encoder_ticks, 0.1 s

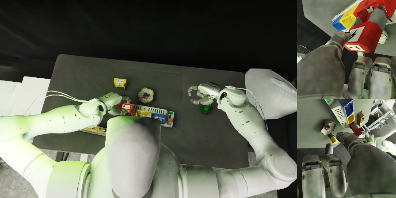R joints 72 -77 8 94 -82 15 28, 423 -262 190, -10 57 -81, -99 -17 0, 20, tips -49 -76 197, -46 -102 196, -29 -73 101, -9 -77 96, 10 -85 87. L joints 111 -57 -44 119 -72 -15 -15, 376 66 154, -6 -50 -87, 99 -15 1, 30, tips -46 77 196, -46 117 195, -23 80 98, -2 81 92, 15 86 84. Camera 33 -36 1199, 35 -1 -94, 1 -100 1
2863,1172,2136,3120,1110,2217,2363,20,-49,-76,197,-46,-102,196,-29,-73,101,-9,-77,96,10,-85,87,3311,1404,1542,3398,1233,1881,1880,30,-46,77,196,-46,117,195,-23,80,98,-2,81,92,15,86,84

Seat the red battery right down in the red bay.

2863,1172,2136,3120,1110,2217,2363,22,-49,-77,197,-46,-102,195,-29,-73,101,-9,-77,96,10,-85,87,3313,1423,1543,3401,1232,1885,1853,0,-45,77,196,-45,117,195,-23,80,98,-2,81,92,15,86,84
